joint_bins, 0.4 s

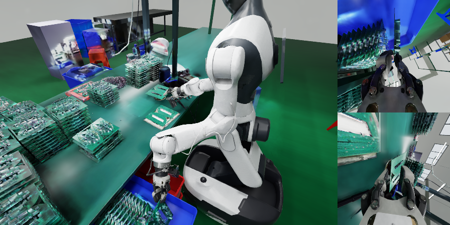R joints -73 -78 29 -104 -141 -24 62, 403 31 83, 85 15 -50, 49 9 87, 33. L joints 92 -99 -141 -98 -70 -36 67, 73 608 -38, -30 55 -78, -93 0 36, 4. Camera -118 861 703, 40 -67 -62, -86 -51 0

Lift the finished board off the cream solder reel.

129 126 127 132 128 130 127 68 125 131 131 137 132 124 125 0
